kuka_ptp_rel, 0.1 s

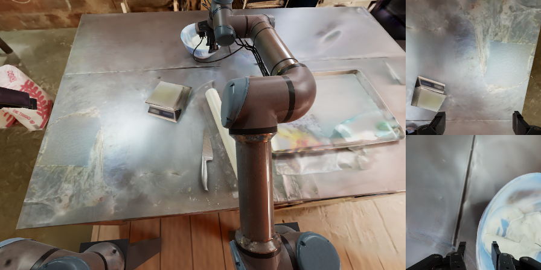R joints 92 -32 41 -118 -86 82, 924 -140 122, 32 6 -94, 93 18 33, 37. L joints 72 -127 113 -102 -82 -15, 367 369 420, 46 -1 -89, 1 100 -1, 87. Camera 98 -13 756, 45 -7 -89, -8 -100 3

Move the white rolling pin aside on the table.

R: PTP_REL {A1 0.00, A2 0.01, A3 0.04, A4 -0.05, A5 0.00, A6 0.00}
R: GRIP(36.2)
